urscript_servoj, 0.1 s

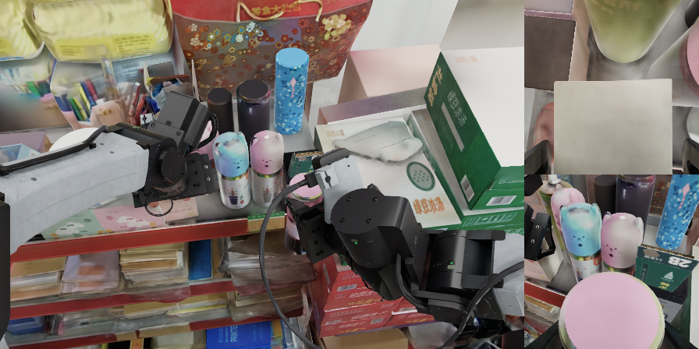R joints 60 69 35 5 36 17, 257 -59 187, 86 32 -39, 35 -94 1, 49. L joints -31 102 69 -32 -18 -33, 380 144 90, 49 6 -87, 11 -99 -1, 83. Camera -62 48 670, 61 -8 -79, -13 -99 0
servoj([1.0524, 1.2030, 0.6133, 0.0841, 0.6318, 0.3043]) # right
rq_move(129) # right
servoj([-0.5363, 1.7878, 1.2080, -0.5654, -0.3120, -0.5748]) # left
rq_move(40) # left

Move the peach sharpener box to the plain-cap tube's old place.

rq_move(158) # right
servoj([-0.5357, 1.7879, 1.2026, -0.5670, -0.3053, -0.5710]) # left
rq_move(41) # left
